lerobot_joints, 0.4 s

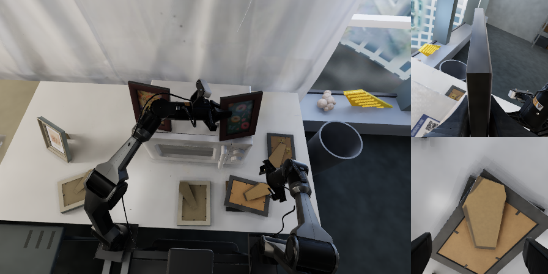R joints -8 82 -48 9 62 56, 229 -290 124, 2 13 -99, -93 -37 -6, 87. L joints -23 112 -113 -65 53 51, 391 -92 389, 21 -94 -27, -90 -29 31, 13. Camera 4 -38 992, 43 1 -90, 7 -100 2
{"right_j1.pos": -8.1, "right_j2.pos": 81.7, "right_j3.pos": -48.0, "right_j4.pos": 9.3, "right_j5.pos": 62.2, "right_j6.pos": 56.4, "right_grip.pos": 88, "left_j1.pos": -23.4, "left_j2.pos": 112.4, "left_j3.pos": -112.7, "left_j4.pos": -64.7, "left_j5.pos": 53.2, "left_j6.pos": 50.8, "left_grip.pos": 13}

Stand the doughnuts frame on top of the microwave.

{"right_j1.pos": -8.1, "right_j2.pos": 81.7, "right_j3.pos": -48.0, "right_j4.pos": 9.3, "right_j5.pos": 62.2, "right_j6.pos": 56.4, "right_grip.pos": 88, "left_j1.pos": -23.6, "left_j2.pos": 110.8, "left_j3.pos": -106.9, "left_j4.pos": -68.9, "left_j5.pos": 50.1, "left_j6.pos": 57.7, "left_grip.pos": 0}
